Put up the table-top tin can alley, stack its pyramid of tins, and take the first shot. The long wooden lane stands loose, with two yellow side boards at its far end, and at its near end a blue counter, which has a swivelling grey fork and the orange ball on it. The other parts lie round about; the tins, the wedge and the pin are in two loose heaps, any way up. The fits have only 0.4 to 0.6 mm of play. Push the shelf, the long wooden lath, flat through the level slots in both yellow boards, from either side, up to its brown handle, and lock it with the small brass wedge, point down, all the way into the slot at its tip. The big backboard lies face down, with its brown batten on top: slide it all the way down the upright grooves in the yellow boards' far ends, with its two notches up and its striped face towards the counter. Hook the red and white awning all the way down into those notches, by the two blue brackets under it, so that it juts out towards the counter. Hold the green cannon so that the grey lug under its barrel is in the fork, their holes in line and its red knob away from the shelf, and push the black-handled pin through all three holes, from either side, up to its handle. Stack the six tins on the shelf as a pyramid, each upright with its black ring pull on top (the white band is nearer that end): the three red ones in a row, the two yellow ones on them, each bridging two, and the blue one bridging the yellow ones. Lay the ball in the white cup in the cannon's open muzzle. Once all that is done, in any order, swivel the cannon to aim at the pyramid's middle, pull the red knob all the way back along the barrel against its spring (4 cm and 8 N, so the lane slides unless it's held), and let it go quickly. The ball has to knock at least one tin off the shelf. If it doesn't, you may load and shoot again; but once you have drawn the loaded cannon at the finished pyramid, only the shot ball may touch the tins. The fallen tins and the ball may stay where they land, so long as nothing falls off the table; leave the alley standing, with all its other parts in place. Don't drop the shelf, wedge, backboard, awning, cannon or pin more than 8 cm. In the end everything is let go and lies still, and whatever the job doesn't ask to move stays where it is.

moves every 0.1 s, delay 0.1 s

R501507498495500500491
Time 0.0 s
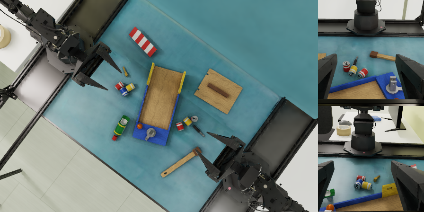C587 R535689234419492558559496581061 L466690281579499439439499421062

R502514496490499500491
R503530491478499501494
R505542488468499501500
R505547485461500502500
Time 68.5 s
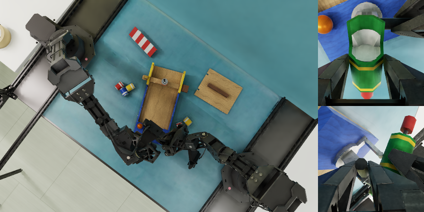C587 R500751231420560498450432446011 L488750230516597518580498440033

R500500500
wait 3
R500500501500500500514
R500500500500500500514
R500500501500500500512
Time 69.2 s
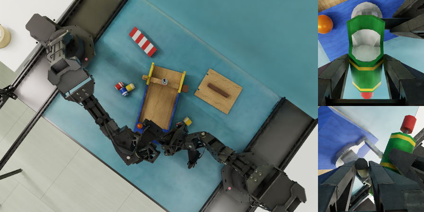C587 R500751231420560498450432446018 L488750230516597519580498440033

hold
hold
hold
hold
R503498500
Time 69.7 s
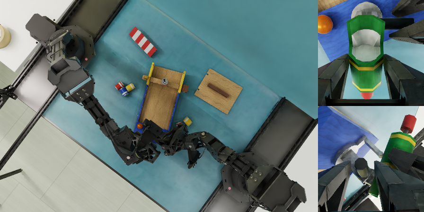C587 R500751231420560498450432446025 L488750230517597518580498440033

R507495501
R517485501500502500500
R527477500499503500500
R524473501496517500508 L500499501500499501514
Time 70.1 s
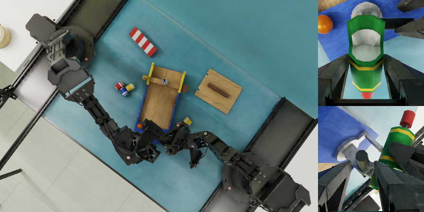C587 R503748232420560498450432447025 L488750230517597518580498440033

R518473501492529500508 L499500500500500501514
R512479500487537500505 L499495499500500500512
R510485499483538500500 L498492499
R511492500481537500500 L496476496
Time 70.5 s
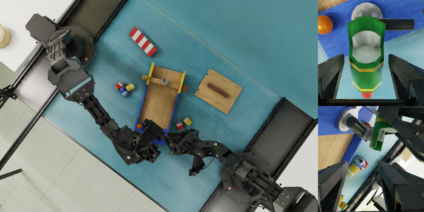C587 R508739235423561520436427476032 L488750230516597519580498440046

R513496502480537500500 L495460493500502500500
R513498502479537500500 L488450500498517502500
R511499502479537501500 L483446509495531504500
R508498503479538501500 L474456521496539506500
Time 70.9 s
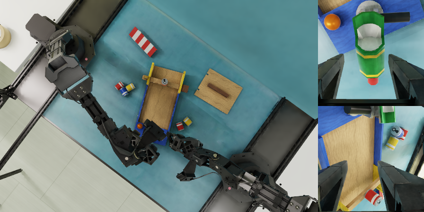C587 R513738236438569537436428526032 L487739231516597517572501430046

R508498504479538501500 L467470531499541508500
R508500504479538500500 L464483541501540509500
R508503503478538500500 L463489546501540509500
R507505502478537499500 L460493550501540508500
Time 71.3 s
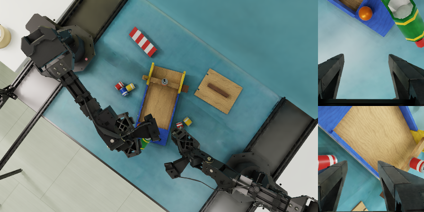C587 R517738239458579544460440570032 L476730242513599509526505404046

R506506502479537498500 L457497552500540508500
R506506503479537498500 L454500555499540507500
R506506503479537497500 L453503557498540506500
R507506504479538496500 L452502557496539503500
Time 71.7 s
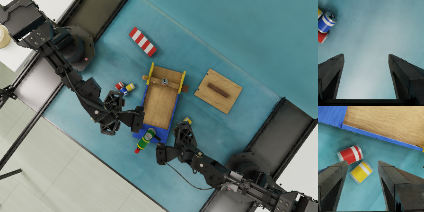C587 R520740239479591536498463593032 L461728260508600503473505404046

R506506504479538495500 L452503557494537500500
R506508504479537494500 L456502551492531497500
R506508504479537494500 L461502546491525495500
R506508504478537493500 L472503533493517495500
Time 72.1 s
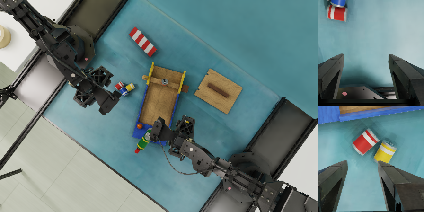C587 R522743241498599516542486590032 L446727280510599491433500426046

R505509503478536492500 L480504521495510496500
R504510503477535491500 L488506510498505499500
R504510502476534490500 L494506504
R503510501477530490500 L497506500
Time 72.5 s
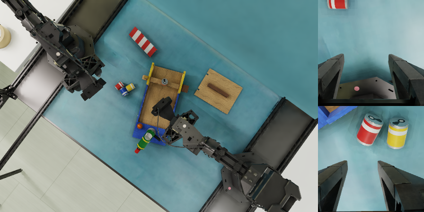C587 R524748242510599487578501563032 L440727287515597483424500435046

R501509500479526490500 L498506499501500503500
R499506500485518493500 L498506500501500503500
R500503499489511496500 L498506499
R499499499495505498500 L499505500
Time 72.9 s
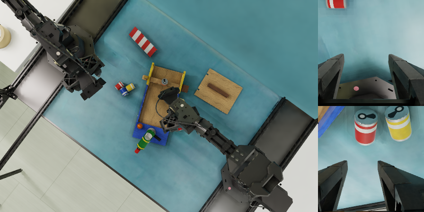C587 R525752242513591462593502536032 L439727287514597482424499435046

R499497500498502499500 L499503500
R499497500 L499502500
R500497499
R500497500
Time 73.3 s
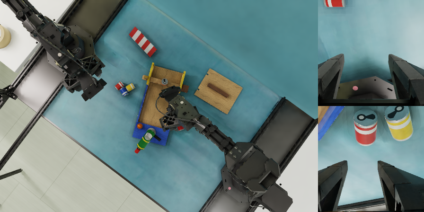C587 R525752242513590458594502533032 L439728287513598483424499435046

R500497500
R500497499
R499497500
R499497500
R499498499
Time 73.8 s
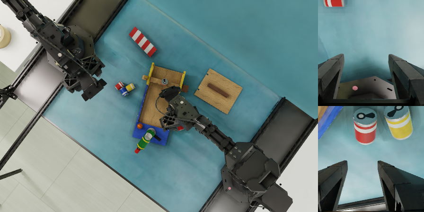C587 R525752242513590458594501533032 L439728287513598483424499435046

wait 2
R500503500
R500507500
R500515499
R501523498
R503527497
